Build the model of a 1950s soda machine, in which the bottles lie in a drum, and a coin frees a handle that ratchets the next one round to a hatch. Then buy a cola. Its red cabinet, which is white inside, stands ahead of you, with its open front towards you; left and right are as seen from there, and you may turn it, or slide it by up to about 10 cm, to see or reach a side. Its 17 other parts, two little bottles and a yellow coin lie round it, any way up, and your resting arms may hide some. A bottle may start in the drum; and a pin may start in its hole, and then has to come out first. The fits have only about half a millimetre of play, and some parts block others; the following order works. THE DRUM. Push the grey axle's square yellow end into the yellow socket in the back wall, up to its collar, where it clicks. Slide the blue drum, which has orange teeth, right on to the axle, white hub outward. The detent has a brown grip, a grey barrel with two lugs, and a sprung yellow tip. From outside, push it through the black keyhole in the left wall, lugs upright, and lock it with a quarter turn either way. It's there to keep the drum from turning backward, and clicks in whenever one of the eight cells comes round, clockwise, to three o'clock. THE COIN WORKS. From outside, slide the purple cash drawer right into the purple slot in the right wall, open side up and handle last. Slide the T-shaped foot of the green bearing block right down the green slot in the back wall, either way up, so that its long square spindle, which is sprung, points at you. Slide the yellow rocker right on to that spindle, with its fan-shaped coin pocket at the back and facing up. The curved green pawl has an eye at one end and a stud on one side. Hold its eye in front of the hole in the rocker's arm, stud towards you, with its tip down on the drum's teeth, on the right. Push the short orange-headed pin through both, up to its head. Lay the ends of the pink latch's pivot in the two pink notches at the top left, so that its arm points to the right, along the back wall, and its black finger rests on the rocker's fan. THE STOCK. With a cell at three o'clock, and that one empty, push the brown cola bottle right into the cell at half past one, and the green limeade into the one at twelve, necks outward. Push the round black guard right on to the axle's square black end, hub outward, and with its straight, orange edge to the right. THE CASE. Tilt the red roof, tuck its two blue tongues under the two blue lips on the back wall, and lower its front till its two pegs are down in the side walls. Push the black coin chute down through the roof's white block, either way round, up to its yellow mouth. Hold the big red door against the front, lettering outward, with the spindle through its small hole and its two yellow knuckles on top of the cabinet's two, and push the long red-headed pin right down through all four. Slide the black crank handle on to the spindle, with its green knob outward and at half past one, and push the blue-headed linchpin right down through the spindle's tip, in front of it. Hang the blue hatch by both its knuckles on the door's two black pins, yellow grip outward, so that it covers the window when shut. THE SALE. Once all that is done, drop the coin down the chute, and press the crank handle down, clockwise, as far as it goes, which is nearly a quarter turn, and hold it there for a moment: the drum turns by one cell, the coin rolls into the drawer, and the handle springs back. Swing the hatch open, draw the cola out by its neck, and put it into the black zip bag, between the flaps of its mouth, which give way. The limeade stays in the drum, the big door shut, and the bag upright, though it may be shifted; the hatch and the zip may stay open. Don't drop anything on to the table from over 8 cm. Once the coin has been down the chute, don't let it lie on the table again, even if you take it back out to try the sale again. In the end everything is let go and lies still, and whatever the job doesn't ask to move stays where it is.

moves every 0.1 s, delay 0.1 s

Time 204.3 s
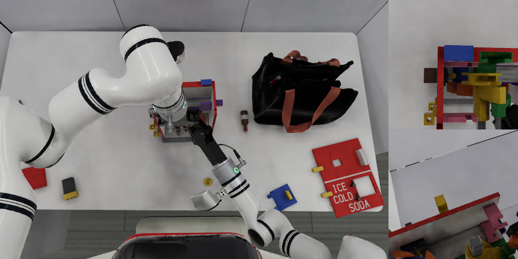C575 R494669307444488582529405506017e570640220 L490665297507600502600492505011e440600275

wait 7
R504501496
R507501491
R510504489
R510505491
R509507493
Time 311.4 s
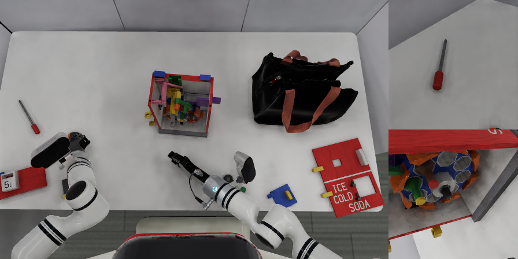C575 R482703285430545555527588462024e577638211 L406710300456571555578501562027e410636216

L512493492495514505490
L511496492495514505490
L513498491494515506490
L514499492494517507490
L516499492495517506490
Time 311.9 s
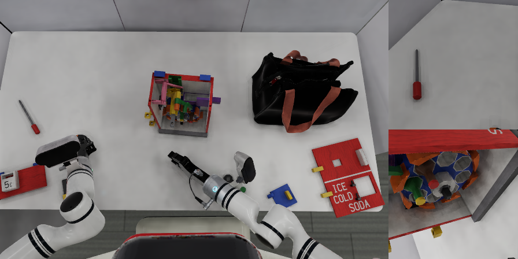C575 R482703285430545555527588462024e577638211 L413706297464572559591514538027e404632215

L516498494496517506490
L516498494496517507490
L515498495497518507490
L516497495498518507490
L515496496498517508490
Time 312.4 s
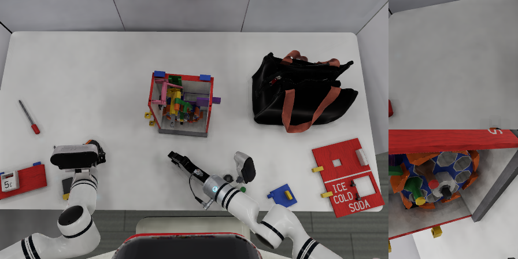C575 R482703285430545555527588462024e577638211 L422706293475574563596527506027e399629216

L516497497498517508490
L516497498499518508490
L516496498500518508490
L517496498500518508490
L517496498500518508490
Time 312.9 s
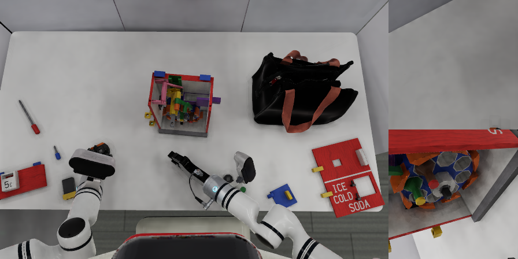C575 R482703285430545555527588462024e577638211 L430705291486573566588540475027e396626219

L517496499500518508490e497498497
L517497499501518508490e498499494
L516498498501516507490
L517498498501517508490
L517496501502517508490e499499498
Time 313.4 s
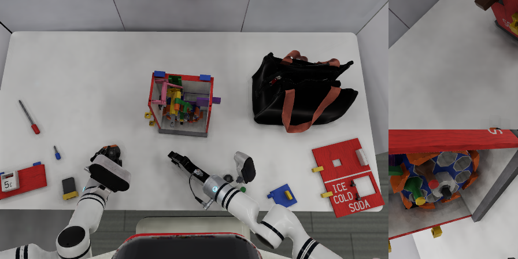C575 R482703285430545555527588462024e577638211 L439704289497572569570551449027e394624220

L518496501503518508490e499500493
L516497499503516507490
L517498499503517508490
L517498502503517509490
L518497503504517509490e501502495
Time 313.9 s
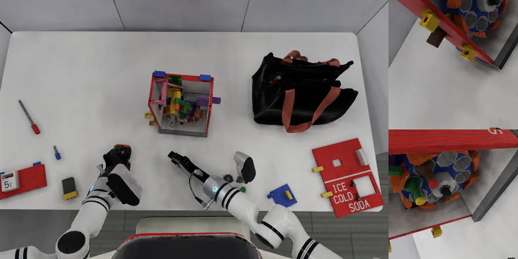C575 R482703285430545555527588462024e577638211 L448703289508570571543562434027e394624221

L518496503504517508490e501502490
L516498501504515507490
L516498503505516508490
L517498504506517509490
L518497505506517508490e501502498
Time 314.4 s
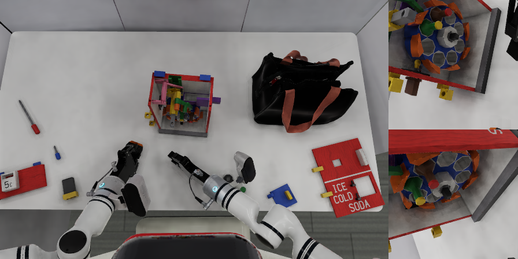C575 R482703285430545555527588462024e577638211 L456702290518568571515570430027e394624222

L518497504506517508490e502503494
L517497503506515508490
L518498504507515508490
L519497506508516508490
L519497506508516509490e503503500
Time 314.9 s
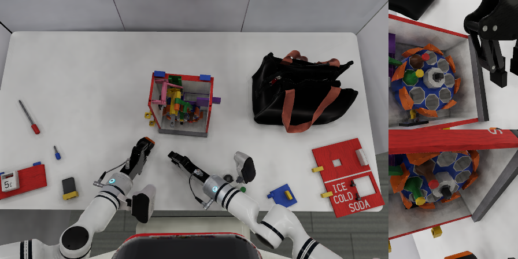C575 R482703285430545555527588462024e577638211 L465701292530563572481578440027e395624224

L519496506508516508490e503504497
L519497505508515507490
L518498506509515508490
L520497507509515508490
L520497506510516508490e505504500
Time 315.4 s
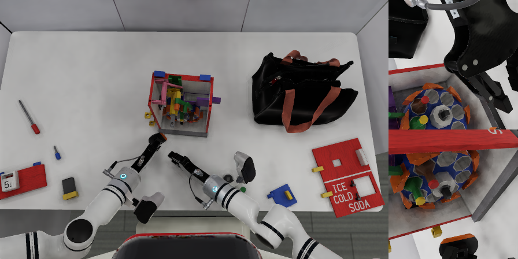C575 R482703285430545555527588462024e577638211 L474700296540558571454580460027e396625227

L520496507510516508490e505506496
L517498506509514508490
L517498505509512507490
L515497506509511506490
L514498503507510504490e505505496
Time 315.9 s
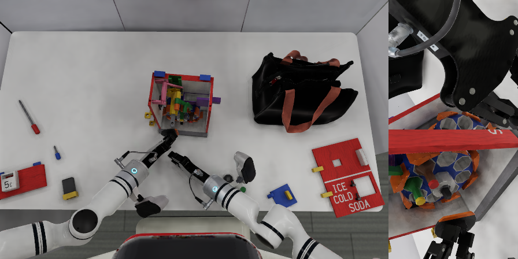C575 R482703285430545555527588462024e577638211 L482699299550553568437576487027e398626229

L508499502505506503490e503506490
L505500500503503502490
L506500500503504502490
L507499503504505502490
L507498503504505503490
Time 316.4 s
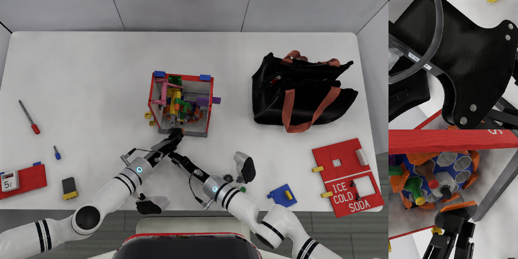C575 R482703285430545555527588462024e577638211 L486698300554551567432573499027e400628228

L507498503505505503490e504504495
L506499502504504502490e504505492
L503501500502502501490
L502500499
hold
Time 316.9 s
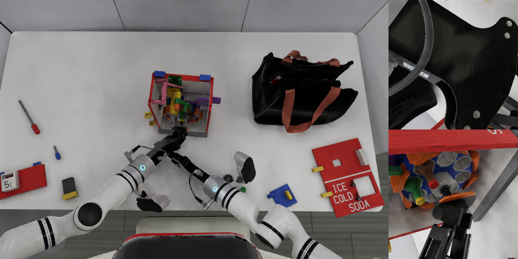C575 R482703285430545555527588462024e577638211 L489698301557549566430571508027e401629228

hold
L500500502
L499499504501501500490
L499498504
L500499504
L501500505
L501500505
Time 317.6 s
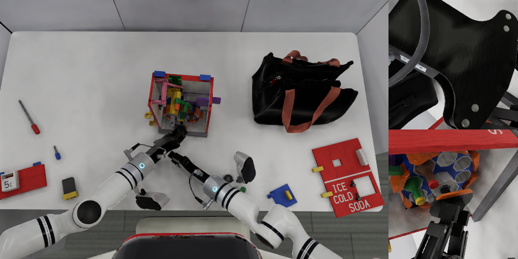C575 R482703285430545555527588462024e577638211 L488697303557548566430571509027e401629228

L501500503
L501500502e502502497
L501499503
L500500502
L500500505
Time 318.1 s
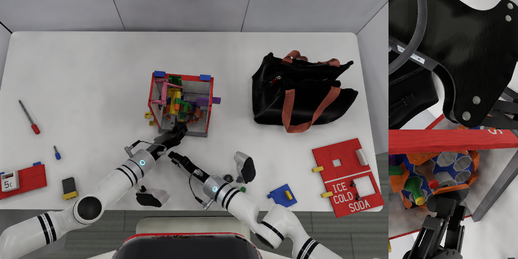C575 R482703285430545555527588462024e577638211 L489697305557548566430571510027e402629228

L501500507
L501500506
L501499504
L500499504
L500500504
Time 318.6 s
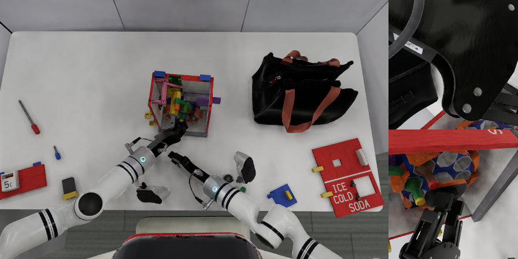C575 R482703285430545555527588462024e577638211 L489697307557548566430571509027e402629230

L500500504
L500500502
L500499501
hold
hold
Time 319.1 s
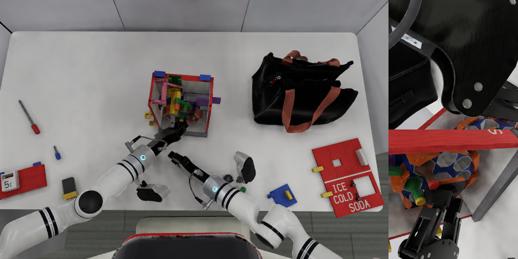C575 R482703285430545555527588462024e577638211 L489697307557548566430571509027e402629230

L500500501500500500515
L500500501500500500515
L500500501500500500513
hold
hold
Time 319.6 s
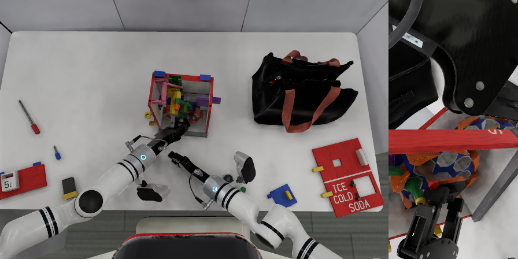C575 R482703285430545555527588462024e577638211 L489697308557548566430571509040e402629230

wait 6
L497497495
L493494491
L489494488
L487495488
L480497487496499500500
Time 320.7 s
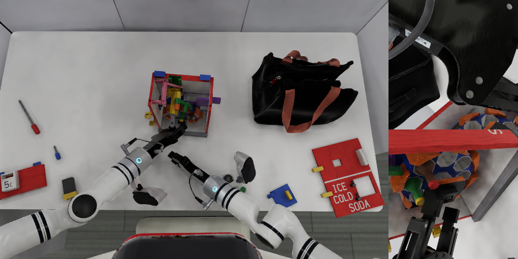C575 R482703285430545555527588462024e577638211 L487694305558548566430571510041e399626229

L473500485493498500500
L466502485491498500500
L466503484489498499500
L463503486489498500500
L463503487489499500500
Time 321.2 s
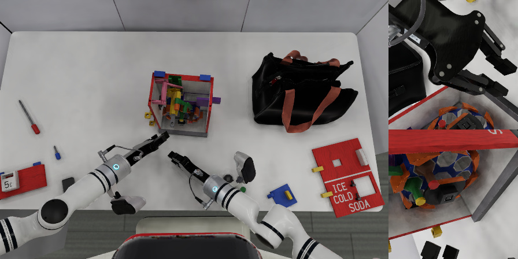C575 R482703285430545555527588462024e577638211 L473694298557556560432573497041e389617226

L467503489491499500500
L467503488491499501506
L466503486490499500506e487479490
L468502489491499501500
L467503488491499501500
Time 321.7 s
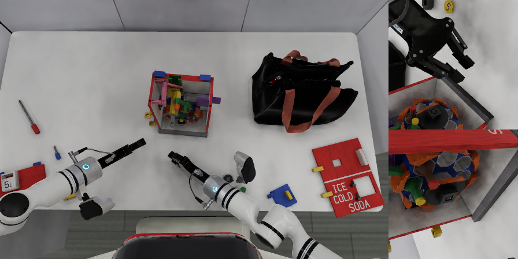C575 R482703285430545555527588462024e577638211 L457695292556565551432572484046e381606222

L466503487491500501500e494489484
L468503490492499501500e496494483
L469505486493502503505
L467503486492502503505
L462502488491501503500
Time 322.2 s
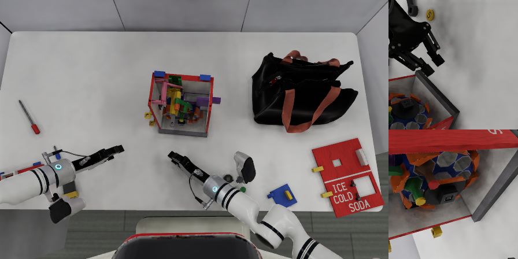C575 R482703285430545555527588462024e577638211 L442696287555573541431568473049e379601217

L475501492494500502500
L476501494495501503500e499496497
L471500492494502503500e499495498
L462503490493502505500
L477502492495501503500
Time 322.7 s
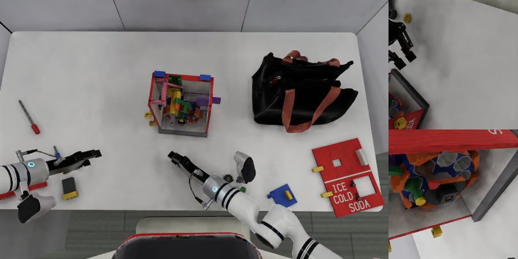C575 R482703285430545555527588462024e577638211 L426696282552580531427560467051e377596217

L478499496497501504505
L471499493496502505505
L462500493495502507500
L464499495496503507500
L464499495497503508500e499496502
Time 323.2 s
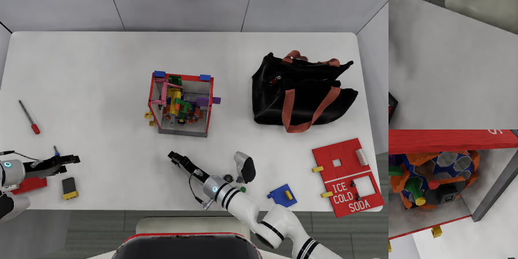C575 R482703285430545555527588462024e577638211 L411696279545586523422551464055e376592219

L465500494497503509500e499497500
L464501494497503510500
L462500494498503511500
L463499496499503511500
L463500495499503512500
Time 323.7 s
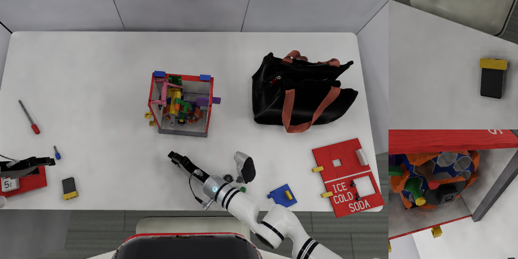C575 R482703285430545555527588462024e577638211 L393696277532593518413537466055e376588220

L462500497499503514500
L464499498499503513500
L466498498500503513500e499495497
L468499498501502512500e499496495
L472500497501502510500
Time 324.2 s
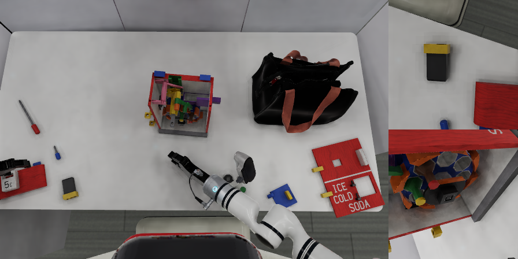C575 R482703285430545555527588462024e577638211 L376695277512598516406517469055e375584221

L477500496500502508500
L485500498500502506500
L488500498500501505500
L489499499500501505500
L489499499500501505500
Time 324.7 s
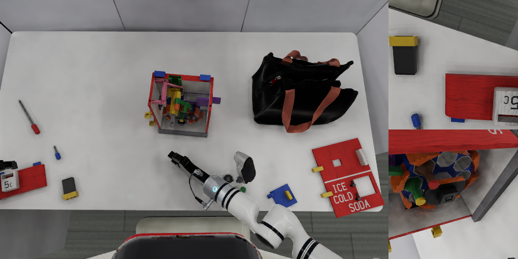C575 R482703285430545555527588462024e577638211 L368695276501599517405506470055e375582220

L491500499500501504500
L491500499500501503500
L492500499500501503500
L492500499500501503500
L492500498500501503500
